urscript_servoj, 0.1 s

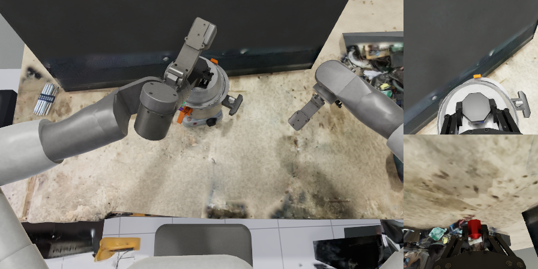R joints 106 45 -127 -80 -16 1 64, 551 -390 68, 33 -38 -87, 76 65 0, 20. L joints -103 33 88 -105 -131 35 59, 529 9 266, 74 -28 -62, -44 -89 -13, 42. Camera 146 0 849, 34 0 -94, 0 -100 0
servoj([1.8542, 0.7931, -2.2086, -1.3963, -0.2827, 0.0116, 1.1184]) # right
rq_move(184) # right
servoj([-1.8041, 0.5805, 1.5444, -1.8400, -2.2920, 0.6108, 1.0311]) # left
rq_move(108) # left

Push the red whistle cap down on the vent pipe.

rq_move(255) # right
servoj([-1.7950, 0.5650, 1.5456, -1.8223, -2.2963, 0.5787, 1.0530]) # left
rq_move(255) # left
